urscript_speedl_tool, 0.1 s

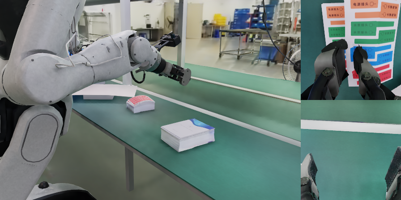R 103 201 899, 65 47 60, 69 -1 -73, 100. L -352 282 1422, 34 86 38, 75 0 -66, 8. Camera 370, 0 31 95, 100 0 0

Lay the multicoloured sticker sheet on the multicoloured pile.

speedl(in_tool([0.000, 0.000, 0.000, 0.00, 0.00, 0.00]), a=5) # right
rq_move(42) # right
speedl(in_tool([-0.019, -0.074, 0.034, 0.00, 0.00, 0.00]), a=5) # left
rq_move(255) # left
